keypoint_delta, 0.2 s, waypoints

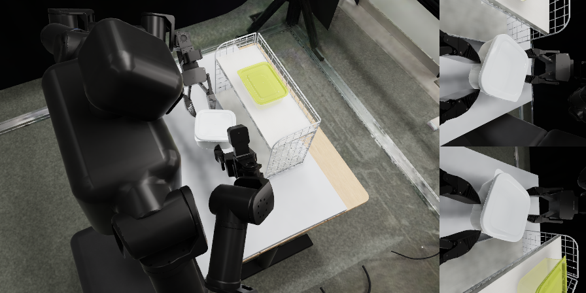R 24 969 571, -26 59 76, 95 1 32, 47. L -52 965 690, 28 58 -77, -94 -1 -35, 46. Camera 1116, 0 86 51, 100 0 0

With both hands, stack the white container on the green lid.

R508452471502498503493497502 L510455464501498500494497495
